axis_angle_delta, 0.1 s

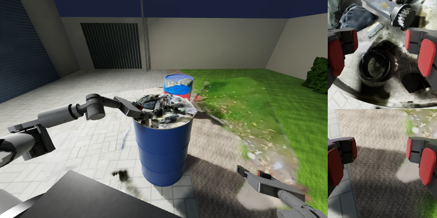R 705 -415 657, 75 -2 -67, 0 -100 2, 106. L 810 393 911, 76 -19 -62, -42 -88 -24, 106. Base. Head 18 33. Camera 127 16 1430, 80 26 -54, 31 -95 0

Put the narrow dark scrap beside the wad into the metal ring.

right position: 0.0 0.0 0.0
left position: -0.4 -0.4 0.0; rotation: -0.09 -0.30 0.95 6.4; gripper: 10.6
base: 0.0 0.0 0.0
